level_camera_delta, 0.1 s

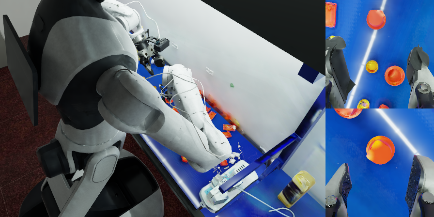R 65 861 797, 6 92 39, 99 0 -14, 58. L -29 770 909, 51 78 -37, -59 0 -81, 57. Camera 941, 0 75 66, 100 0 0

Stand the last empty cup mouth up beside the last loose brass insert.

R500505500496498500501 L499500506499499499501
